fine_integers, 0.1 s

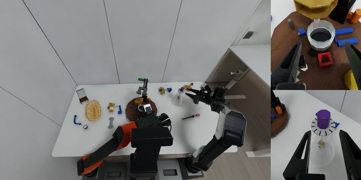R 402 -348 177, 70 67 -26, 69 -72 0, 41. L 312 -33 99, 84 24 -48, 27 -96 -1, 61. Camera -75 21 831, 62 0 -79, -3 -100 -2
40208,-34806,17715,-20264,-8157,-15562,4068,31243,-3294,9867,-25605,-3463,-15122,6113

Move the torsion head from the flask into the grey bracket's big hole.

40704,-34204,17338,-20250,-8140,-15447,3973,31243,-3297,9854,-25602,-3460,-15118,6158
